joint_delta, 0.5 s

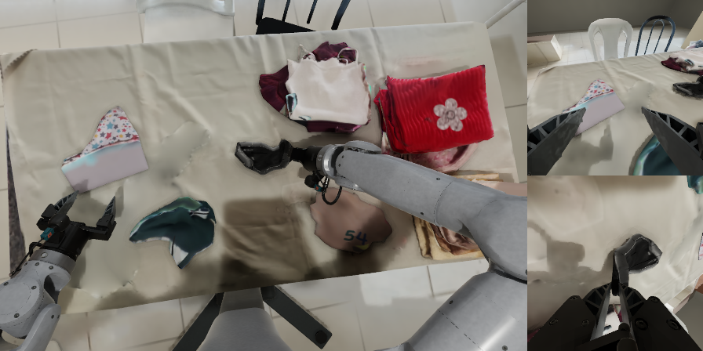R joints 17 -43 -64 -99 -21 -8 5, 431 -185 69, 32 39 -86, 22 86 47, 9. L joints 162 -29 -131 -132 -64 19 6, 352 305 180, 78 -20 -59, -25 -97 0, 83. Camera 284 -33 901, 11 -7 -99, -11 -99 6

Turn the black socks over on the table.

R463518489564505452460491
